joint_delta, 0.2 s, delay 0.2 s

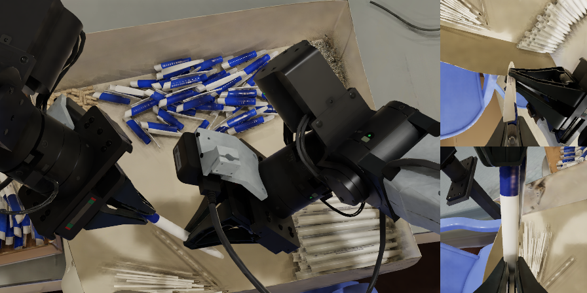R joints 29 98 64 -30 -57 -33, 249 -30 147, -21 85 -49, 92 0 -39, 8. L joints -35 120 121 -89 37 -65, 273 18 209, -32 -51 -80, 54 -79 29, 8. Camera 122 -28 856, 29 -6 -96, -20 -98 0

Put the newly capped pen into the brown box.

R500500503504496498492 L501499499497498675492
